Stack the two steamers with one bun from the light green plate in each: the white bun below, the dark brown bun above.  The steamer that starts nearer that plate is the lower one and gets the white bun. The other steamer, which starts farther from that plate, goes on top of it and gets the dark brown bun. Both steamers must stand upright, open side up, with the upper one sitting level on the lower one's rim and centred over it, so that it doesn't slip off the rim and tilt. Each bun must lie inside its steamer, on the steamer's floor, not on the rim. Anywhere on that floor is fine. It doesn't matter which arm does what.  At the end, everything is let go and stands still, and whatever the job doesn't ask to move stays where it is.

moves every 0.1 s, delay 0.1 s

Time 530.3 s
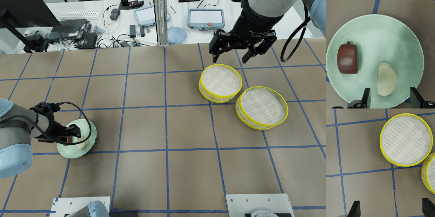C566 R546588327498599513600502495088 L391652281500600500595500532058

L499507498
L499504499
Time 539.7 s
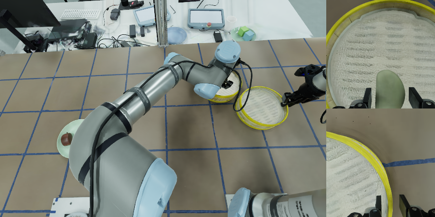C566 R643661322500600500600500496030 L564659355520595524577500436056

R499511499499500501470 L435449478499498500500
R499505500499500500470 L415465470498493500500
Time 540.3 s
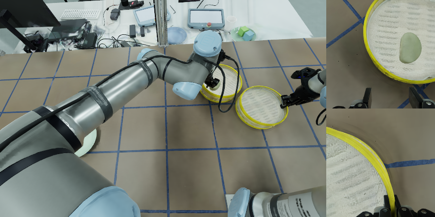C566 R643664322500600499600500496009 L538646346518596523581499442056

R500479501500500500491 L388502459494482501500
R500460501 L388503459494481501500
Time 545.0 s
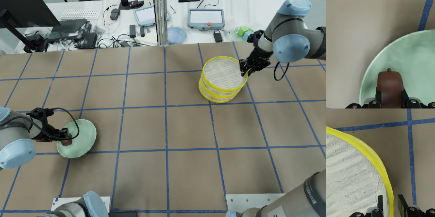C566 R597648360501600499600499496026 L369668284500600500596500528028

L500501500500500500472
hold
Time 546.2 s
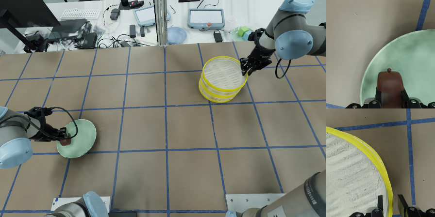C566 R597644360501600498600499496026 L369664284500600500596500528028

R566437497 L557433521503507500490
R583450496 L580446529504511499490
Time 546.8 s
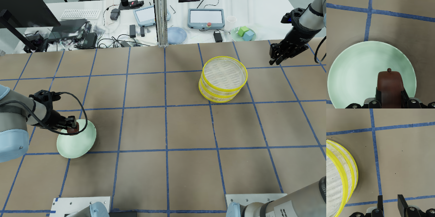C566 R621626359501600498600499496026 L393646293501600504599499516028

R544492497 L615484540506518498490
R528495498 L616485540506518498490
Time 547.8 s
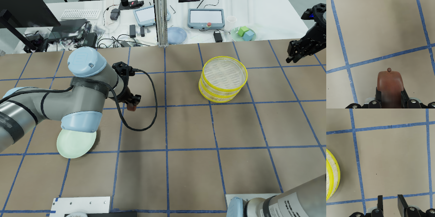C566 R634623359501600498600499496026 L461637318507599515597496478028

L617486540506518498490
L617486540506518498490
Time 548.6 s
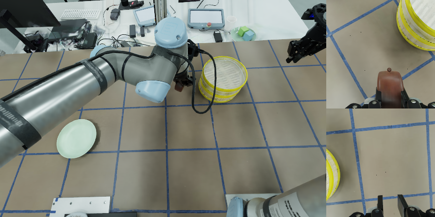C566 R635623359501600498600499496026 L516631339515596522586498449028

L616487539506516499490
L613497537504512499490
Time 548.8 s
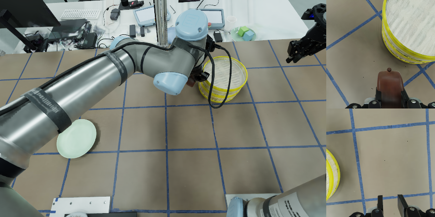C566 R635623359501600498600499496026 L530629344518596523582499443028

L609506536503508499490
L588525528502505499490
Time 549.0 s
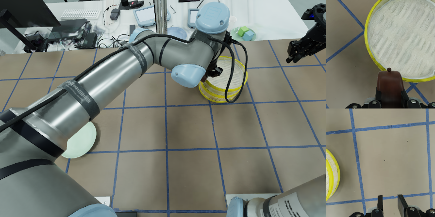C566 R635623359501600498600499496026 L544628349519595524579499438028

L567541521
L543547512
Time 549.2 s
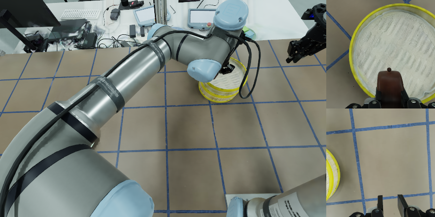C566 R635623359501600498600499496026 L556631353520595524577500436028

L525548506
L514539503
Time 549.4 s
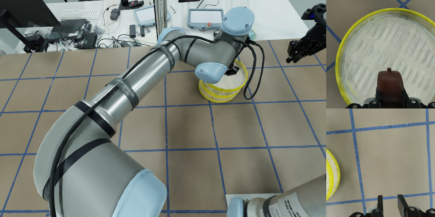C566 R635623359501600498600499496026 L561637355521595524577500436028

L507531501
L504520500
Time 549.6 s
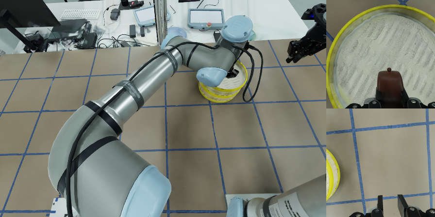C566 R635623359501600498600499496026 L563642355521595524577500436028

L502513499
L502507499
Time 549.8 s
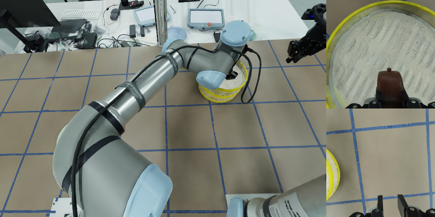C566 R635623359501600498600499496026 L564645355521595524577500436028

L501503499
L501502499
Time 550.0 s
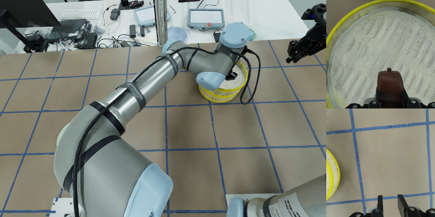C566 R635623359501600498600499496026 L564645355521595524577500436028

hold
hold
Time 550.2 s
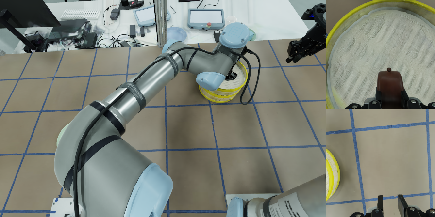C566 R634623359501600498600499496026 L564646355521595524577500436028

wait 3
L501499499500500500526
L501499499500500500526
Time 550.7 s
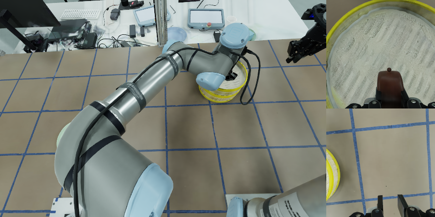C566 R634623359501600498600499496026 L564646355521595524577500436028

L500498500500500500526
L500498500500500500526
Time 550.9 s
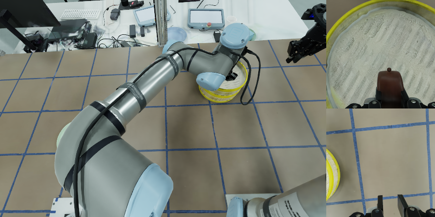C566 R634623359501600498600499496026 L564646355521595524577500436028

L500487500500500500526
L500477500500500500511
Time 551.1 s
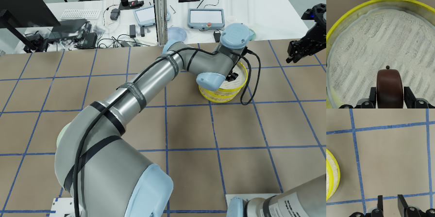C566 R634623359501600498600499496026 L564646355521595524577500436048

L493455499
L485435497
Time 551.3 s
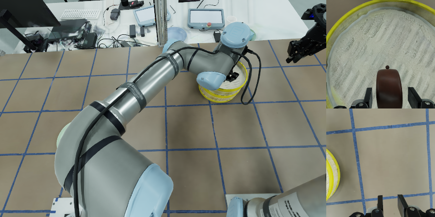C566 R634623359501600498600499496026 L564644355521595524577500436054

L458432490
L433436484
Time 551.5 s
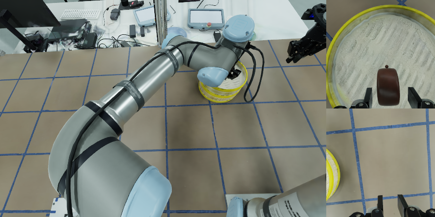C566 R634623359501600498600499496026 L563638354521595524577500436054

L417450479
L409463477
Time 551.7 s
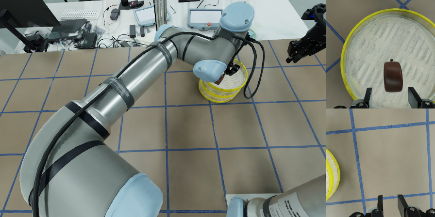C566 R634623359501600498600499496026 L556630353520595524577500436054

L415473478
L424480480
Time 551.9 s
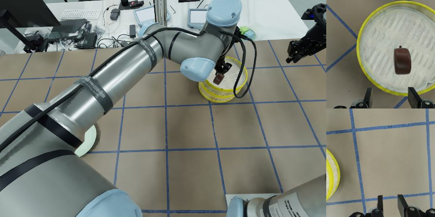C566 R634623359501600498600499496026 L545625350520595524577500436054

L442486485
L456489489
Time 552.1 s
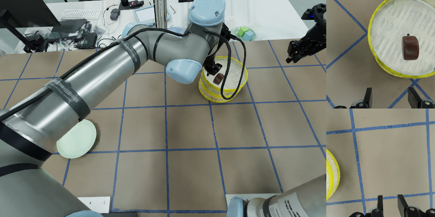C566 R634623359501600498600499496026 L536623348520595524577500436054

L472492493
L483494496
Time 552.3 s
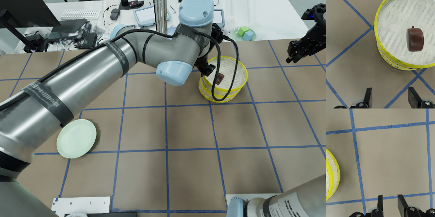C566 R634623359501600498600499496026 L530622346521595524577500436054

L491495498
L495496500
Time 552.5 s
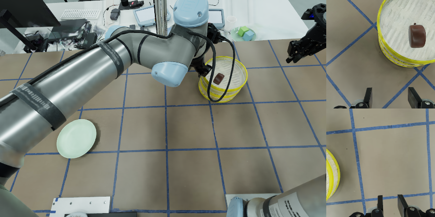C566 R634623359501600498600499496026 L528622345521595524577500436054

L498497501
L499498501
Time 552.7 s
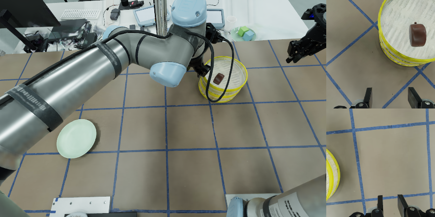C566 R634623359501600498600499496026 L527621345521595524577500436054

hold
hold
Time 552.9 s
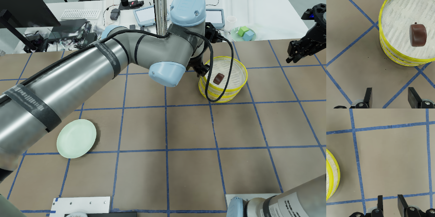C566 R634623359501600498600499496026 L527621345521595524577500436054

hold
L502500500
L502500500
L502500500
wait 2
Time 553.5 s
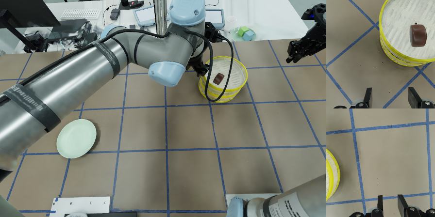C566 R634623359501600498600499496026 L527620345521595525577500436054

L501502500
L500502500
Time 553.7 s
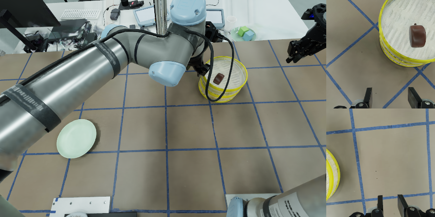C566 R634623359501600498600499496026 L527620345521595525577500436054

hold
hold
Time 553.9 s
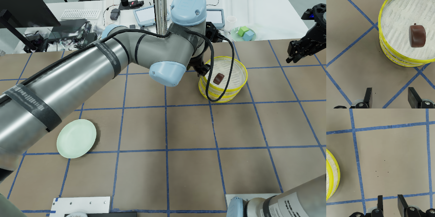C566 R635623359501600498600499496026 L527620345521595524577500436054

hold
hold
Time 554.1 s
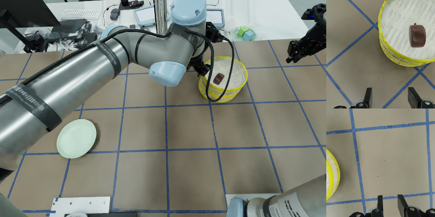C566 R635623359501600498600499496026 L527620345521595524577500436054

hold
hold
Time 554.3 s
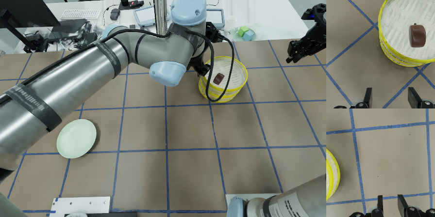C566 R635623359501600498600499496026 L527620345521595524577500436054

hold
hold
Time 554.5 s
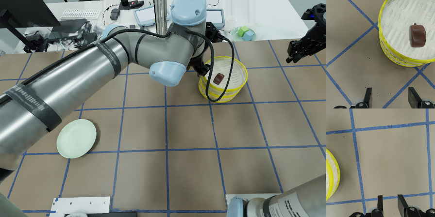C566 R635623359501600498600499496026 L527620345521595524577500436054

hold
hold
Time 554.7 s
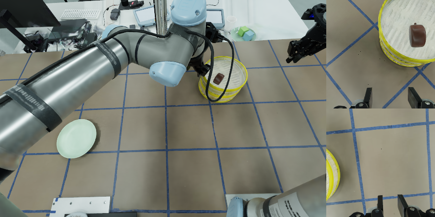C566 R635623359501600498600499496026 L527621345521595524577500436054

hold
hold
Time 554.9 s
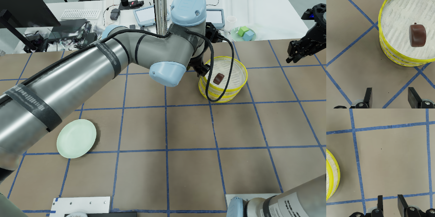C566 R635623359501600498600499496026 L527621345521595524577500436054

done
